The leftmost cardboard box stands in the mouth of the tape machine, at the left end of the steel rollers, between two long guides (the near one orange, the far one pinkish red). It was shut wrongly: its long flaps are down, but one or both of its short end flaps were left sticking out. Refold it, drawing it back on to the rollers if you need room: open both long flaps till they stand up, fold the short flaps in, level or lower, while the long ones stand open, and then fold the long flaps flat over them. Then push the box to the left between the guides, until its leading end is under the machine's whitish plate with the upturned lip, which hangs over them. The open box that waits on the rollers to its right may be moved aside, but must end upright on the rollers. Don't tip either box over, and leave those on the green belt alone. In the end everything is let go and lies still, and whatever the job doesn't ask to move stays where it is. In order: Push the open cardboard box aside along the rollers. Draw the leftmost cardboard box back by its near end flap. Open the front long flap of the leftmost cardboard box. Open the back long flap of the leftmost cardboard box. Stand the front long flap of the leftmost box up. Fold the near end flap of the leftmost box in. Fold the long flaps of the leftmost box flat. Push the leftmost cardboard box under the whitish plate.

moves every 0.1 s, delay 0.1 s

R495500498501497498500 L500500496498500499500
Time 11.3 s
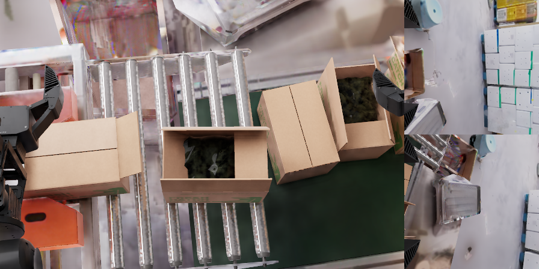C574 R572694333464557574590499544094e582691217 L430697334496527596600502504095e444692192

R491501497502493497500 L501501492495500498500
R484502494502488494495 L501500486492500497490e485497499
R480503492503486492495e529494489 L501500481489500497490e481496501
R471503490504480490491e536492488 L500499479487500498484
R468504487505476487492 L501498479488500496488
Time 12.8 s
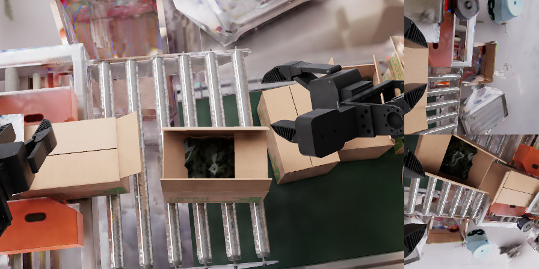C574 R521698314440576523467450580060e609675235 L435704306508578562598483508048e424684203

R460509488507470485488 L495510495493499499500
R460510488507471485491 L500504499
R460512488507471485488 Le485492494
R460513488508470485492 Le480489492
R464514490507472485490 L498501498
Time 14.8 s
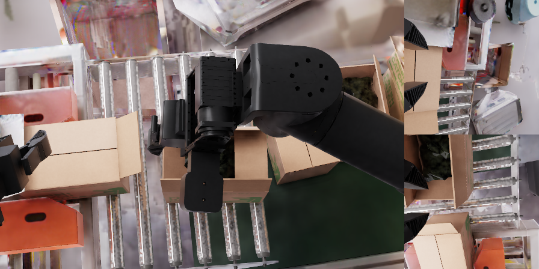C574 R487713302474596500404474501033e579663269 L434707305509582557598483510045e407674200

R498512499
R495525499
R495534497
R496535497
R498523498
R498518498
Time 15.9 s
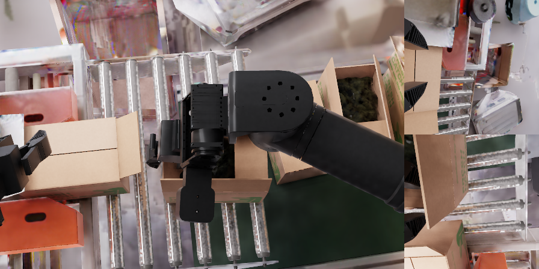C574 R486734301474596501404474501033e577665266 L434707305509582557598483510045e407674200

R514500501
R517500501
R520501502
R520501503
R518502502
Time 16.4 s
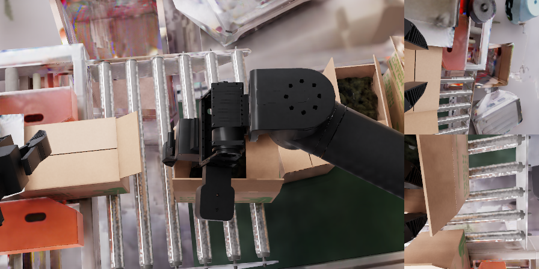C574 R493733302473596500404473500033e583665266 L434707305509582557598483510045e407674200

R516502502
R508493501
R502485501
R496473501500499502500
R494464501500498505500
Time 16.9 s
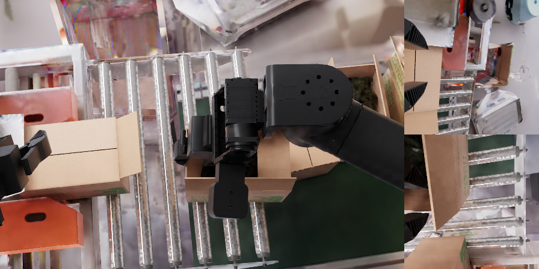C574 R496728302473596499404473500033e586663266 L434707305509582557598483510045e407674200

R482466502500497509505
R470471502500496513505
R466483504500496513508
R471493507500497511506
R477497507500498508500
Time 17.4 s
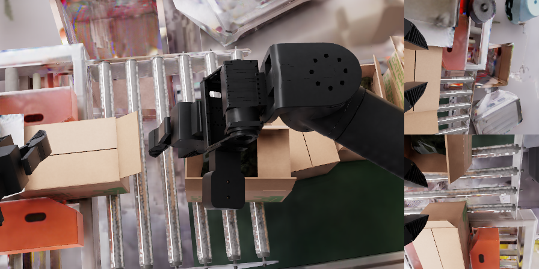C574 R484717302456590497410456495038e584662268 L434707305509582557598483510045e407674200

R483497506500499506500
R486499505500499505500
R489502506500499504500
R491502505500499503500
R493502504500499503500
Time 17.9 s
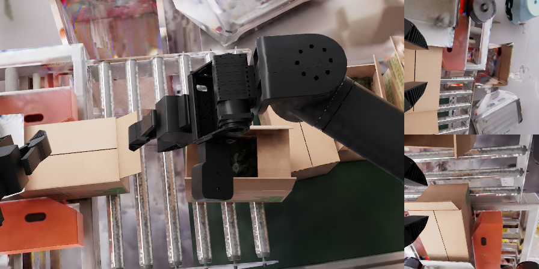C574 R476717305447585495416447493041e579661269 L434707305509582557598483510045e407674200

R493501503
R493501503500499502500
R492501503500499503500
R494502503500499502500
R496501501
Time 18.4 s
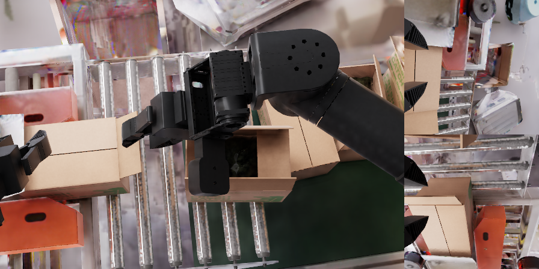C574 R474718306443582495418443492041e577661270 L434707305509582557598483510045e407674200

R497499500
R498499500
R498499500
hold
hold
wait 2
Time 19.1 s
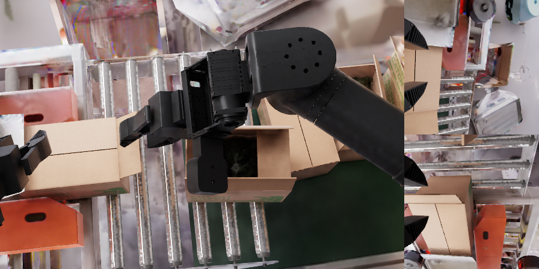C574 R473718306443582494418443492041e576661270 L434707305509582557598483510045e407674200

hold
R496507499
R493514499
R491516498499500500485
R491515498499500500485
R493509498500500500473
R496503499500500500479
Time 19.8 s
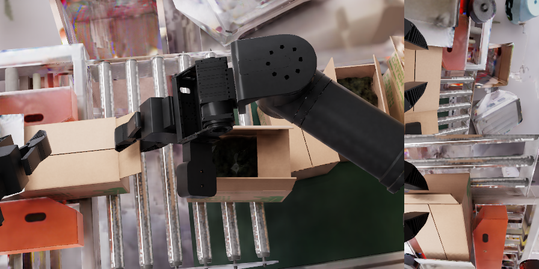C574 R469724306443582494419443491024e572661270 L434707305509582557598483510045e407674200

R497500500500500500477
R498499500500500500485
R499499500500500500494e501495504
Re502495503
R502500500
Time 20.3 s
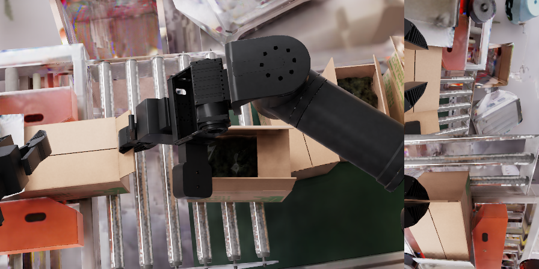C574 R468724306443582494419443491002e571661271 L434707305509582557598483510045e407674200

R504499500
R509499501
R513499501
R514499502
R513499502
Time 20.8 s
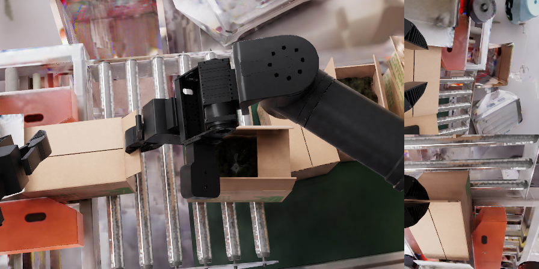C574 R471724306443582494419443491002e574661271 L434707305509582557598483510045e407674200

R509499502
R508499502
R508499502
R509499502
R506499501
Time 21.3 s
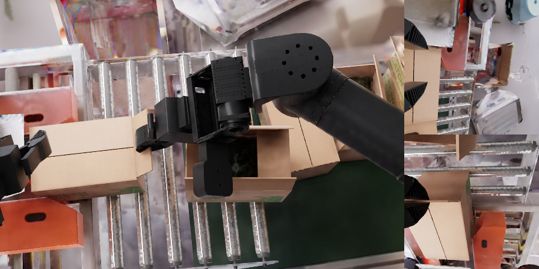C574 R475724306443582494419443491002e577661270 L434707305509582557598483510045e407674200

R506500501
R507500502
R505500502
R503500501
R502500501
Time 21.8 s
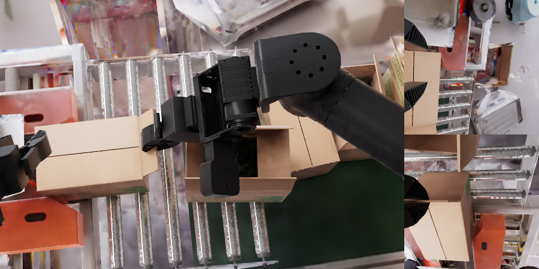C574 R477724306443582494419443491002e579661270 L434707305509582557598483510045e407674200

R502500501
R502500501
R502500501
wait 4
R501498499500500497514
R502496498500500494510
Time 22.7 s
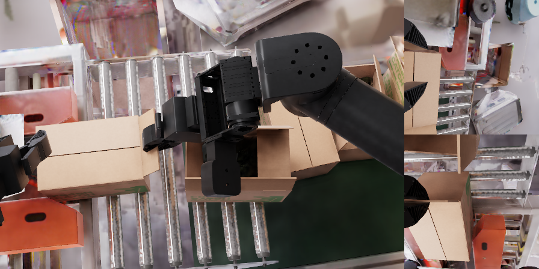C574 R478724306444582494418443492003e579660270 L434707305509582557598483510045e407674200

R505486494501499491512
R507479490501499489507
R497475494501499497514
R488476499501499504511
R480489503500500507520
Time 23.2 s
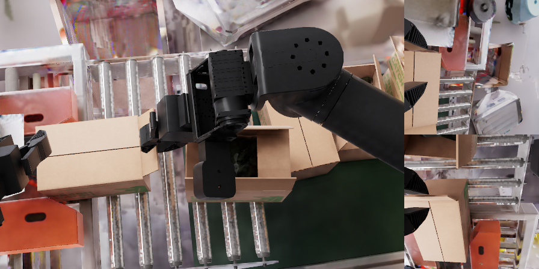C574 R479716304453588495412453491020e579659271 L434707305509582557598483510045e407674200

R474500505499500509515
R483505502499500505510
R492511502500500503511
R492515501500500503508
R495515499499500501506
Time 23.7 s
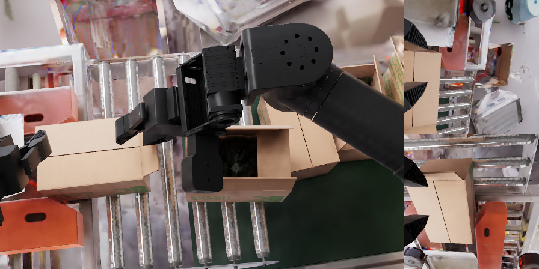C574 R471718307443582495418443492042e576659272 L434707305509582557598483510045e407674200

R497512498
R498511498
R499511497
R498510496
R498506497
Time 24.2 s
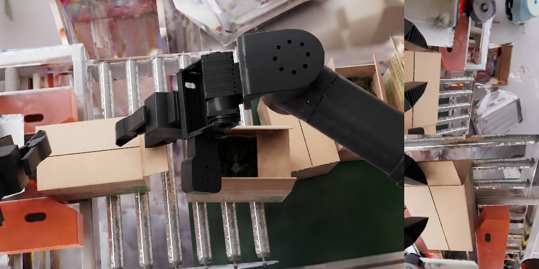C574 R471722308443582495418443492044e574660271 L434707305509582557598483510045e407674200

R497505496
R496507497
R496507497e497496503
R497505497e498496503
R499503499
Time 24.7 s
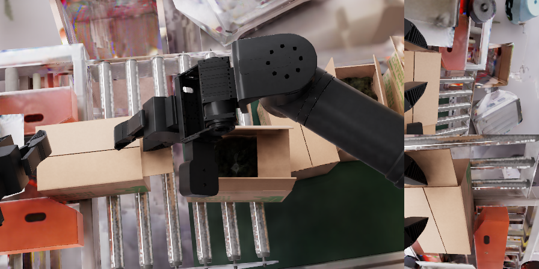C574 R470725307443582494419442492044e573660271 L434707305509582557598483510045e407674200

R500503499
R499502499
R499502499
R499501498
R498501498
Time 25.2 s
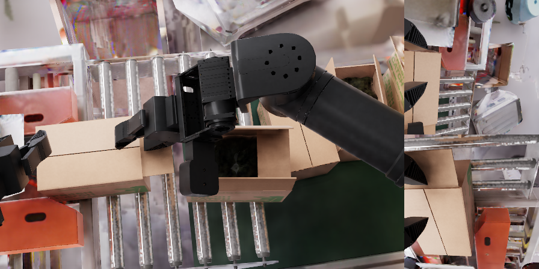C574 R470725307443582495418443492044e573659272 L434707305509582557598483510045e407674200

R498500498
hold
hold
hold
R498502499500499495500
R496505499501499489500
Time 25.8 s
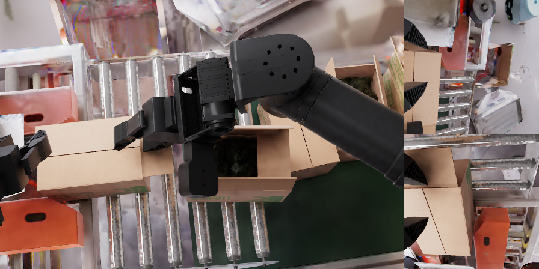C574 R470726307445583494417444492044e572659272 L434707305509582557598483510045e407674200

R493503501501500491500
R494502501501500494500
R495501501500501497500
R494501500
R495498499
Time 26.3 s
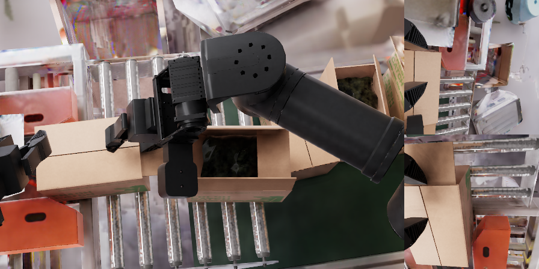C574 R468727307455589495411455491046e566657273 L434707305509582557598483510045e407674200

R495495499e499493504
R494492499e500492505
R494488499
R495488500
R496488500
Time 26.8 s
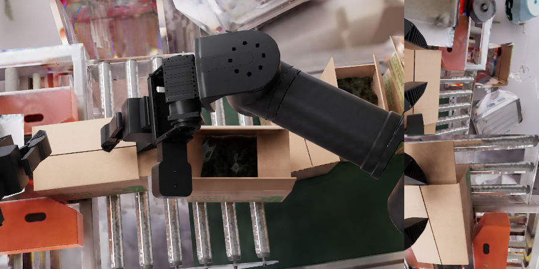C574 R467725306456590495411456491046e565655274 L434707305509582557598483510045e407674200

R497491500
R497494500
R497496500
R497496500
R497496500
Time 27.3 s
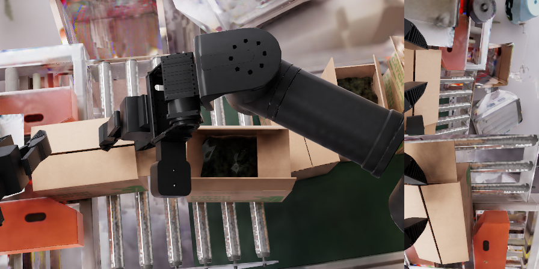C574 R466723306456590495411455491046e565655274 L434707305509582557598483510045e407674200

R498497500
R499498500
hold
hold
hold
R502503501500500503500
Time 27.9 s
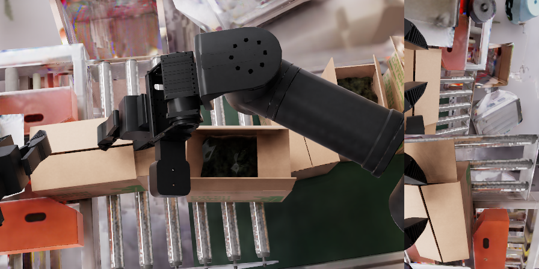C574 R466722306455589495411455491046e566655274 L434707305509582557598483510045e407674200

R505506501500500506500
R509509500499500506500
R508509499499500505500
R504507499499500505500
R503507499500500505500
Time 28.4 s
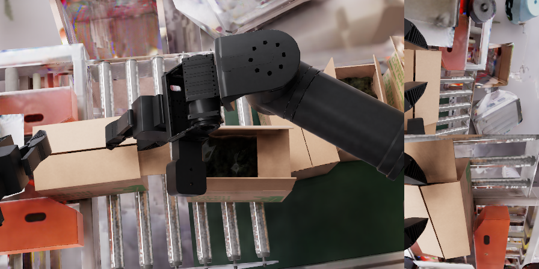C574 R467724307445583494417444491046e570657273 L434707305509582557598483510045e407674200

R500506499
R496504499
R495499499
R495495498
R496491498e500493504
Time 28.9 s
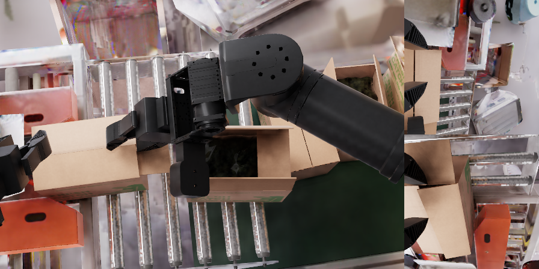C574 R467725307443582495418443492046e571657273 L434707305509582557598483510045e407674200

R496489498e500492505
R498491499
R499493499
R500496499
hold
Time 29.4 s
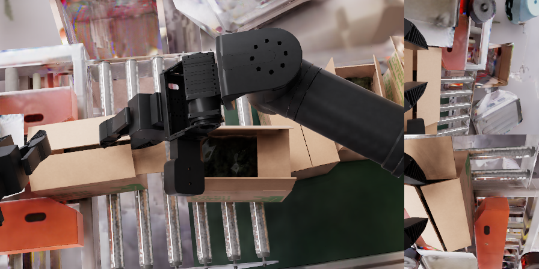C574 R465720306443582494419442492046e571655274 L434707305509582557598483510045e407674200

hold
hold
hold
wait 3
R501499499
R503497499
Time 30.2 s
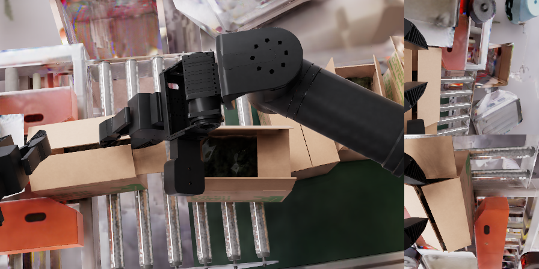C574 R465720306443582494418443491046e572655274 L434707305509582557598483510045e407674200

R502495499
R501494500
R498495495
R496496491
R495497485
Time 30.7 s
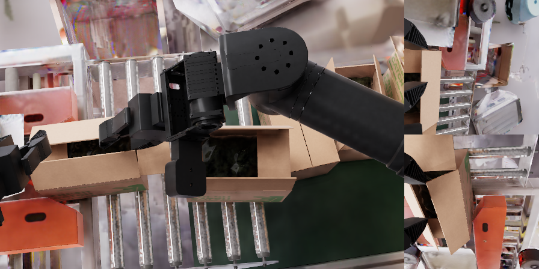C574 R464716304442581494419442491046e574656274 L434707305509582557598483510045e407674200

R498499482
R499501476
R500503472
R501509496
R500512521
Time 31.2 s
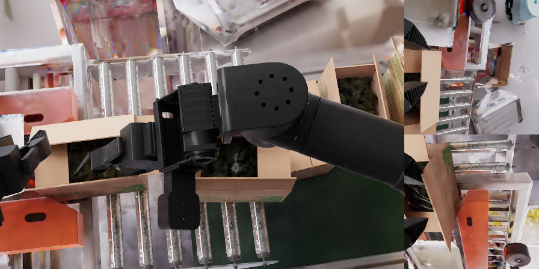C574 R463717294442581493419441491046e575658272 L434707305509582557598483510045e407674200

R502514531
R501513526
R502506518
R502497514
R501493512
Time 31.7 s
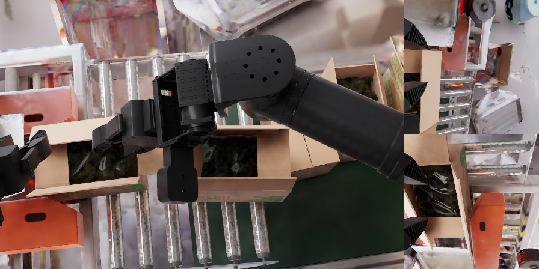C574 R462719304442581494419442491046e570655274 L434707305509582557598483510045e407674200

R500493513
R500494518e490485508
R500495522e486483509
R502501528
R501505531
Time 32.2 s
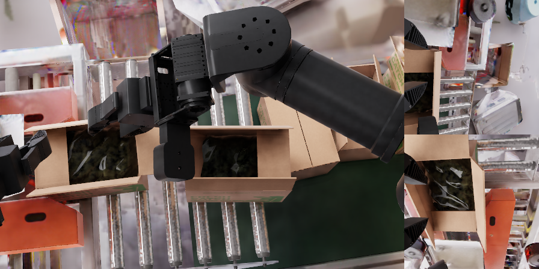C574 R461715311442581493419441491046e566650277 L434707305509582557598483510045e407674200

R508502508500501496500
R515498483501501494500
R510499480500500497500
R512501480500499494504
R522504478501500490500
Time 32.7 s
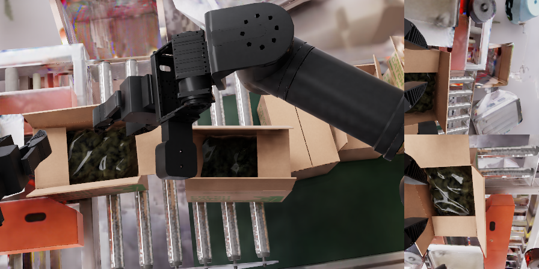C574 R465715310447585494416447491046e568650277 L434707305509582557598483510045e407674200

R520504479501500492500
R518508485501500492510
R519511490501500492509
R518512492500500493507
R515511495500500494500
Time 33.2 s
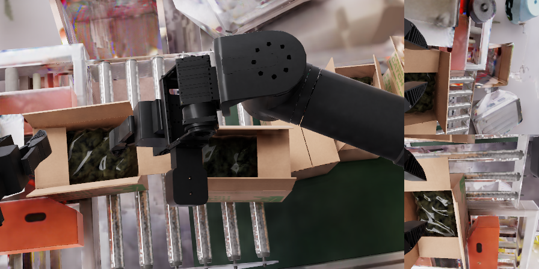C574 R474717302460591496409460490056e575652276 L434707305509582557598483510045e407674200

R511511498501500496505
R509512501
R507511501
R507510502500501498500
R507510502
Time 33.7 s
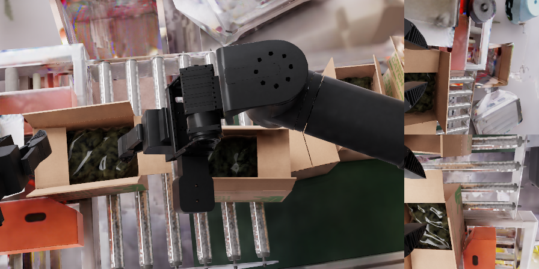C574 R477721301463593496408463490061e576653276 L434707305509582557598483510045e407674200

R507510502500501497500
R507510502
R505508502
R503505501
R502503501
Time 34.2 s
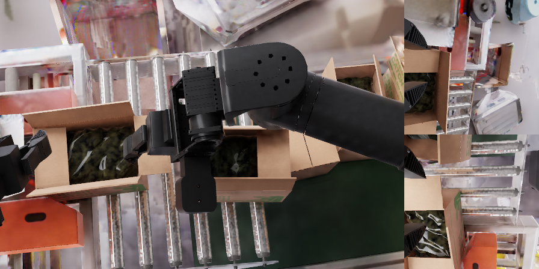C574 R479724301465594496407465490061e576653275 L434707305509582557598483510045e407674200

R502503501
R502503501
R502503501
R502502501
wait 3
R498511500501499494507
R496520500501499488507
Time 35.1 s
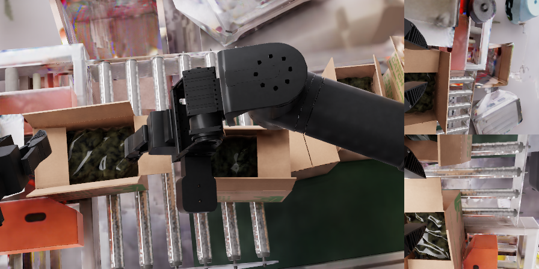C574 R480726301468595496406467490062e576653275 L434707305509582557598483510045e407674200

R494518499501499492505
R497514502
R498510502 Le493494498
R496506500 Le492494498
R495499500
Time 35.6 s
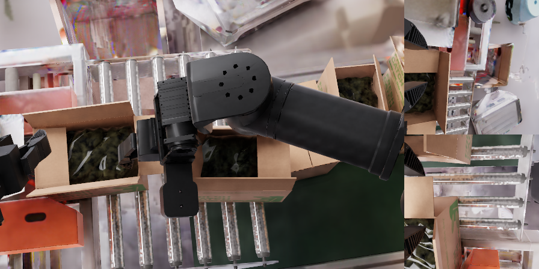C574 R478733301476597498403476489067e568654275 L433707305508582557598483511045e406673199

R496495500
R497488500499500503500
R498482500499500505500
R499477501499500510488
R499475501499500514488
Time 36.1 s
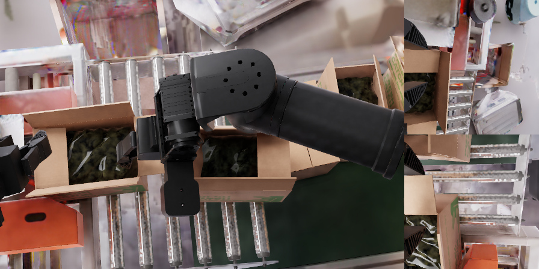C574 R477729301473596496405472489067e570653275 L434707304509582557598483510045e406672199

R495475502499500516482
R491475501499500517487
R487478501499500516488
R485482503499501515493
R483488503499500508485
